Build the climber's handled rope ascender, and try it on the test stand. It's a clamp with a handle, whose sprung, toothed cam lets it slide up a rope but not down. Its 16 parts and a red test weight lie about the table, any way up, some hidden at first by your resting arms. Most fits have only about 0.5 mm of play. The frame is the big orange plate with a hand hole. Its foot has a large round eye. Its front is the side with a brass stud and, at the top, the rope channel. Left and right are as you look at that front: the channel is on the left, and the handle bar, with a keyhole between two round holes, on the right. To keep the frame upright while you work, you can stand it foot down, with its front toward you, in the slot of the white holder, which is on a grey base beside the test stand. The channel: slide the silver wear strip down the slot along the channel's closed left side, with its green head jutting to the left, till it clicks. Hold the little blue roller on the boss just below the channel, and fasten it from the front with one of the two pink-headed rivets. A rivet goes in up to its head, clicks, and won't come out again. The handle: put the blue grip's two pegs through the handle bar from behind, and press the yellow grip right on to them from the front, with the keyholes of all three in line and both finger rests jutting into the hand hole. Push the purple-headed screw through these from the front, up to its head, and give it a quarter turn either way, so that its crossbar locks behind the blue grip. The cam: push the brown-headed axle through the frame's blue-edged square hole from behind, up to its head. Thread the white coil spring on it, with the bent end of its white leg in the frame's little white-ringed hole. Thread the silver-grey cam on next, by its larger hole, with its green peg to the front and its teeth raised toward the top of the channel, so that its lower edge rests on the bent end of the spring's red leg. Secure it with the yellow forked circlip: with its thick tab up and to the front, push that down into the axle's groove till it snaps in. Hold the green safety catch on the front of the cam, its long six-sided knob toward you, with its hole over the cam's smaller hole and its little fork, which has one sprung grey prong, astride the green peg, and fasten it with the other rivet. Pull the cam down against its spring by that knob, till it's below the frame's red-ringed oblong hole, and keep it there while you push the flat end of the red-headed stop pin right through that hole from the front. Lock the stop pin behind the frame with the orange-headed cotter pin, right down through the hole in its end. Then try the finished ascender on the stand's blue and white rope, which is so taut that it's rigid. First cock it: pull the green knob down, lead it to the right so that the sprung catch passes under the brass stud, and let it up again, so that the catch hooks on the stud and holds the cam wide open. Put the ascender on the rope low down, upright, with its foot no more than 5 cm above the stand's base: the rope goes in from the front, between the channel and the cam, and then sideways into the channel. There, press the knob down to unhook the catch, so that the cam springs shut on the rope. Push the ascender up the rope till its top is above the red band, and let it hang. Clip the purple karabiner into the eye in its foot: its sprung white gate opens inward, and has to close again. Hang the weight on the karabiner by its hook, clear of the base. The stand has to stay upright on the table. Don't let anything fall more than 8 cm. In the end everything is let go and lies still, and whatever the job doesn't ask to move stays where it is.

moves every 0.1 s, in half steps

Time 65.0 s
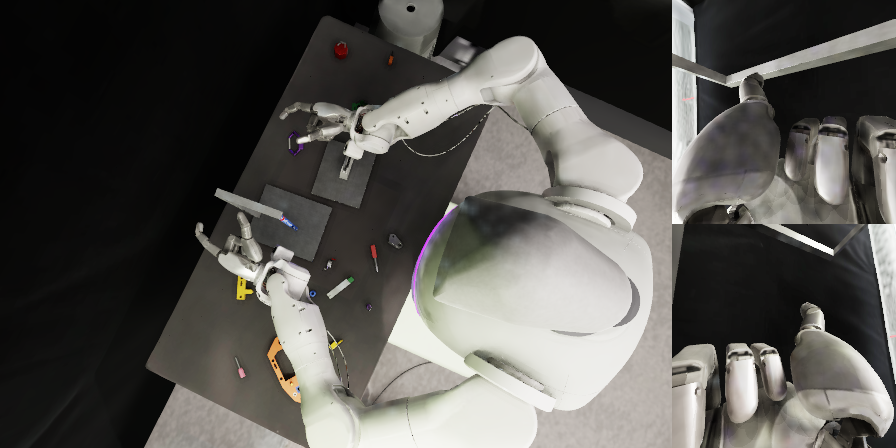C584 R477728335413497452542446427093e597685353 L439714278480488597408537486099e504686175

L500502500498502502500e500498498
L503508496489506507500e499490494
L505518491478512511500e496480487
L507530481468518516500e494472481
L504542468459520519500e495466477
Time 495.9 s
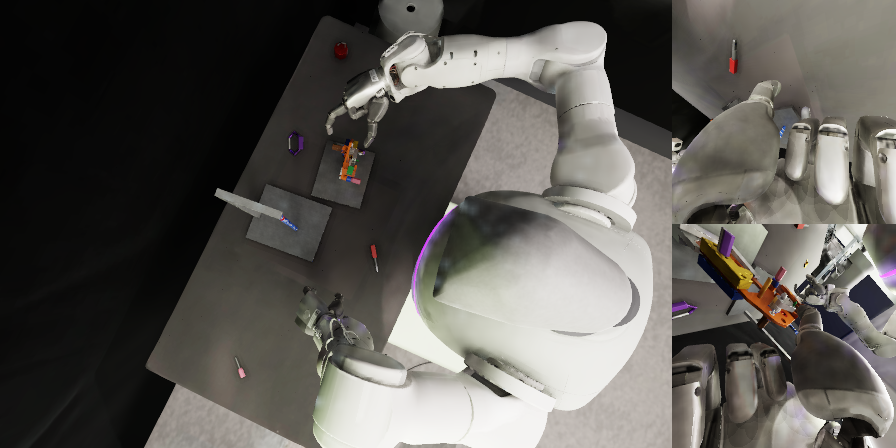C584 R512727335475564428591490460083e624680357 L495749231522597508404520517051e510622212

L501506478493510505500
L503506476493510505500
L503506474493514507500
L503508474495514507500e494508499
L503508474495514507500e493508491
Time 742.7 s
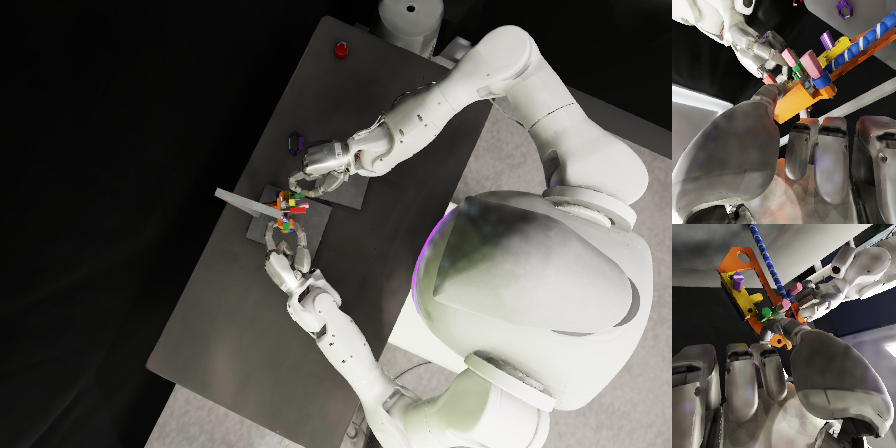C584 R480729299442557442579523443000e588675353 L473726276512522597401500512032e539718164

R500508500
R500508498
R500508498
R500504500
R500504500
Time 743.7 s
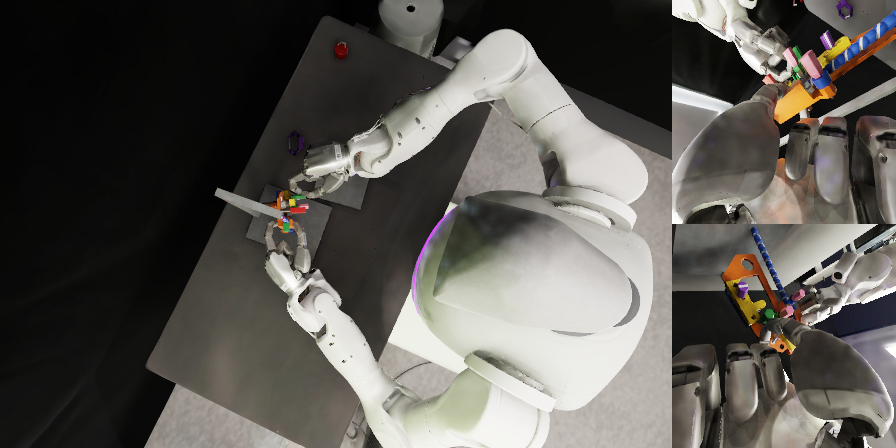C584 R480733298442557442579523443000e587677352 L473726276512522597401500512032e539718164

R500508500
R500504498
R500504498e506512499
R500506500e506514499
R502510502
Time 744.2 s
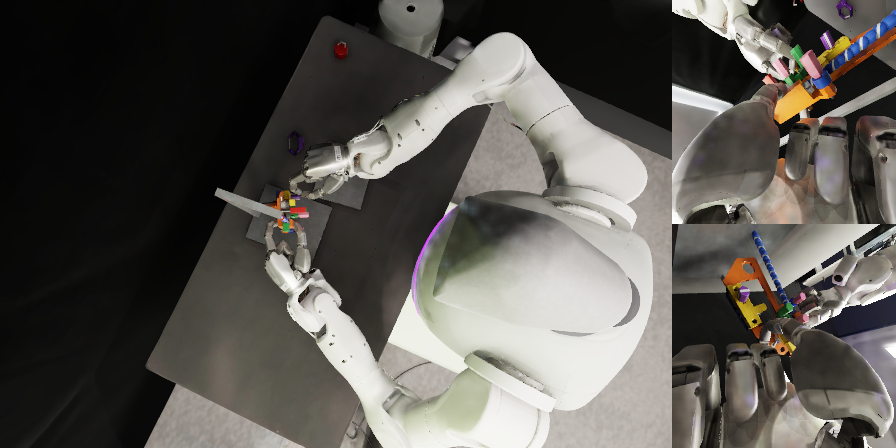C584 R480734298442557442579523443000e588679352 L473726276512522597401500512032e539718164

R502506500
hold
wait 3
R507498509
R514496518
R515496522
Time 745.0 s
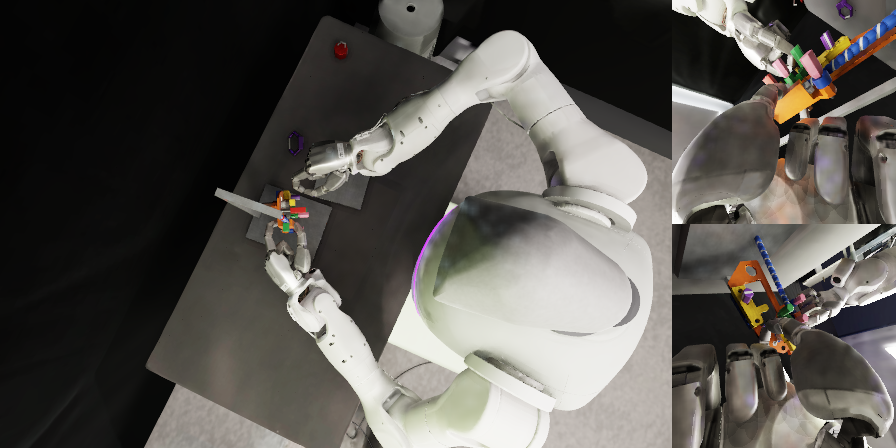C584 R482734300442557442579523443000e590678353 L473726276512522597401500512032e539718164

R515496522
R508498513
R509498511
R510498513
R510498515
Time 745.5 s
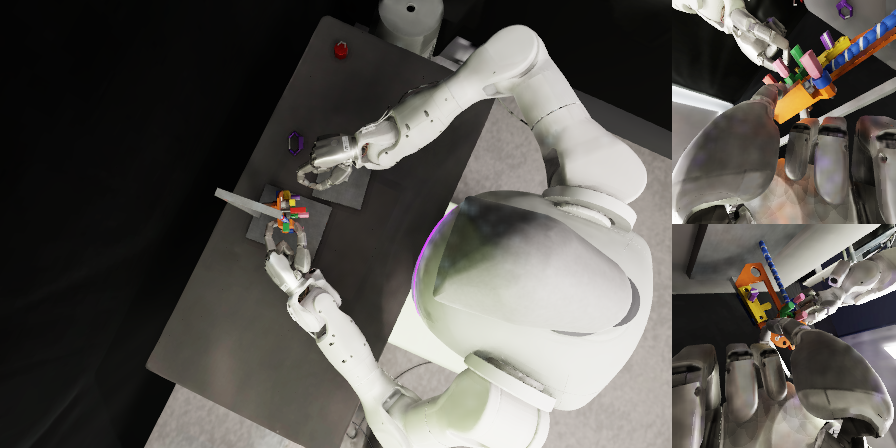C584 R485733304442557442579523443000e594677354 L473726276512522597401500512032e539718164

R510498513
R510498513
R509498511
R505498509
R505498509
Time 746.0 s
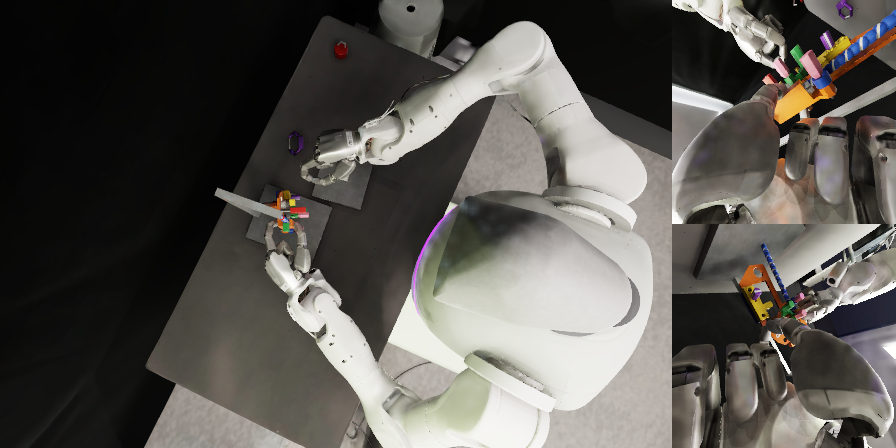C584 R487733307442557442579523443000e596676355 L473726276512522597401500512032e539718164

R507498509
R507500509
R505500507
R505500507
R505498507
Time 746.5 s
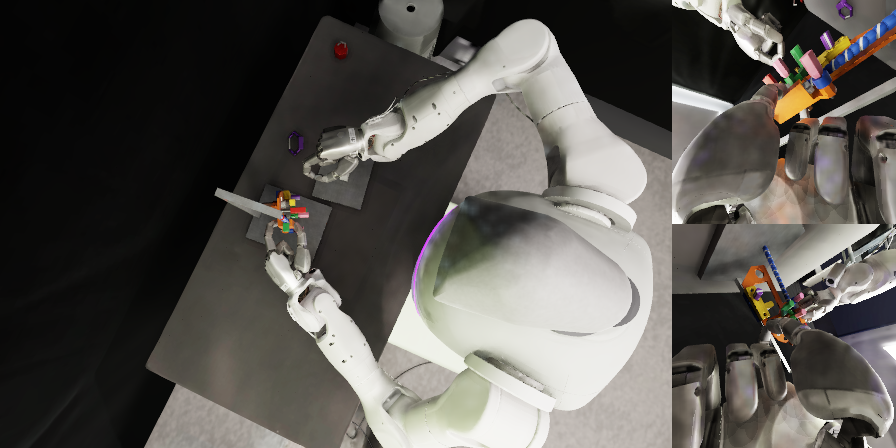C584 R488732309442557442579523443000e598676356 L473726276512522597401500512032e539718164

R503498506
R503500506
R505500507
R505498507
R503498506
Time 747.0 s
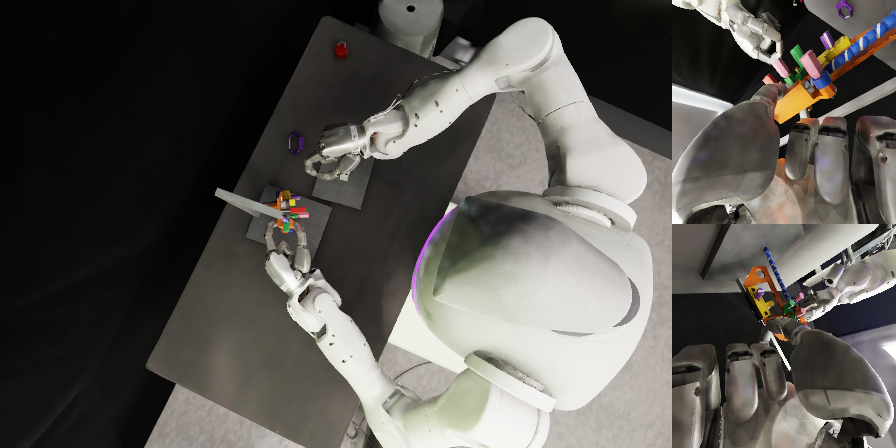C584 R490732310442557442579523443000e600675357 L473726276512522597401500512032e539718164

R503500506
R505500507
R505498505
hold
hold
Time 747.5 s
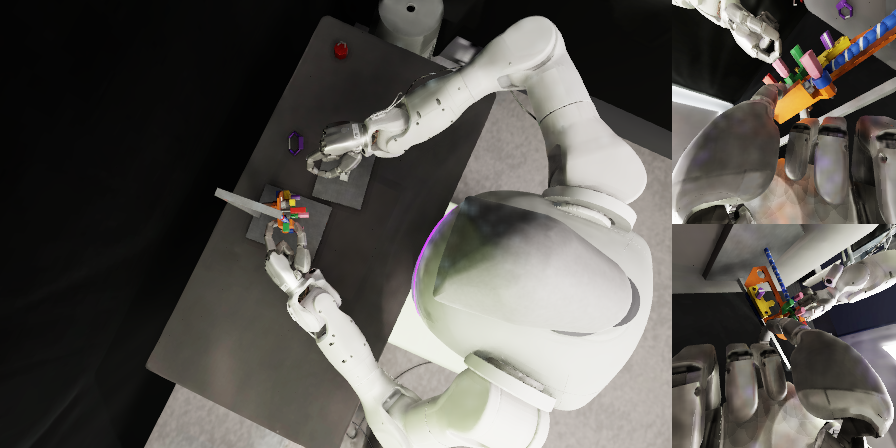C584 R490732311442557442579523443000e601675357 L473726276512522597401500512032e539718164

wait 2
L500488500
L500478500
L500472500
L500472500
L498472500
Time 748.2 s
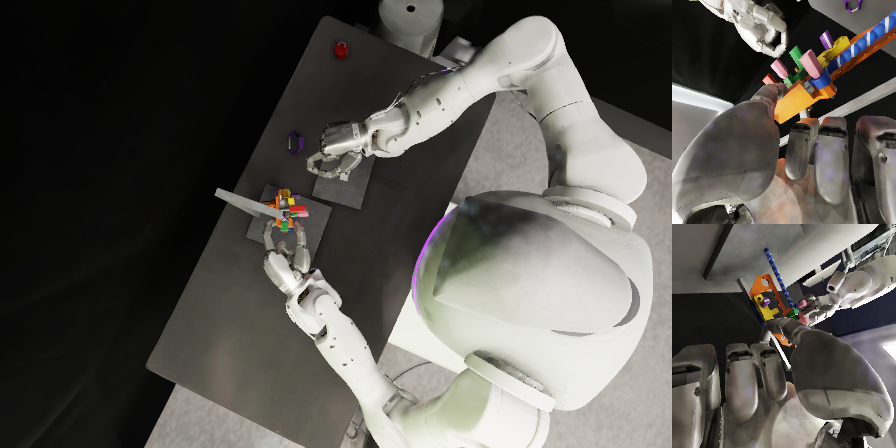C584 R490732311442557442579523443000e601675357 L473720276512522597401500512032e538717162

L498472498
L498472498
L498474500e485486488
L498474500e485484488
L498474498
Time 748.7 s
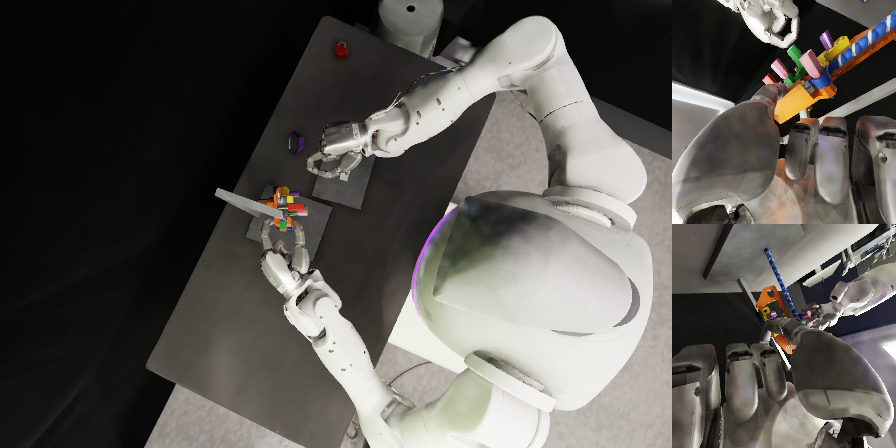C584 R490732311442557442579523443000e601675357 L473713276512522597401500512032e536714161

L498472498
L498472498
L498474500
L498474500
L498472498
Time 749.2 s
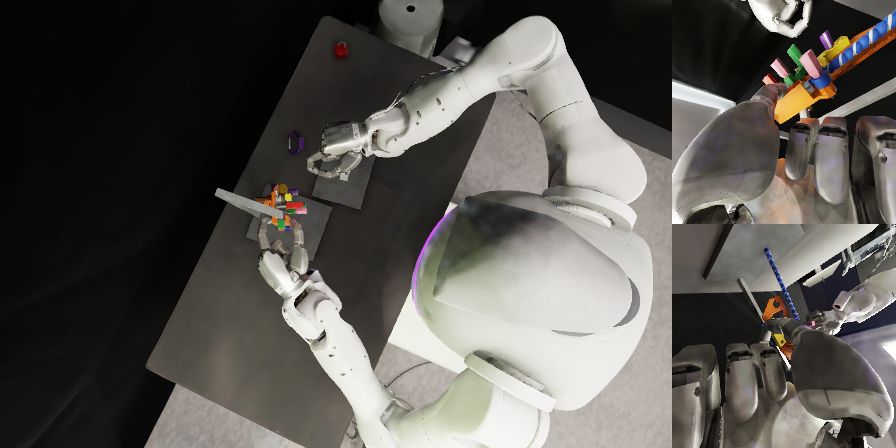C584 R490732311442557442579523443000e601675357 L473705276512522597401500512032e534713159

L498472498
L498474500
L498474500e485484492
L498486498e489486492
L498496498
